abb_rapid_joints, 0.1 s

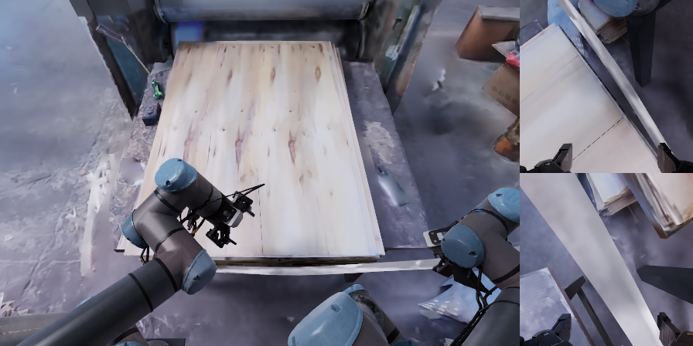R joints 34 -115 129 -103 -92 -116, 268 -508 188, -3 1 -100, -87 50 3, 88. L joints 44 -107 123 -125 -108 -101, 335 61 254, 0 -42 -91, -79 55 -25, 88. Camera 8 6 1016, 56 1 -83, -1 -100 -1
T_ROB_R: MoveAbsJ [33.6,-114.9,129.3,-103.2,-92.0,-116.0], vmax, fine, tool0;
T_ROB_R: g_MoveTo 87.6;
T_ROB_L: MoveAbsJ [44.2,-107.0,123.4,-124.5,-107.5,-100.6], vmax, fine, tool0;
T_ROB_L: g_MoveTo 87.6;

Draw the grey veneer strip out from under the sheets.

T_ROB_R: g_MoveTo 47.2;
T_ROB_L: MoveAbsJ [26.3,-101.3,121.2,-132.8,-101.5,-138.2], vmax, fine, tool0;
T_ROB_L: g_MoveTo 87.5;
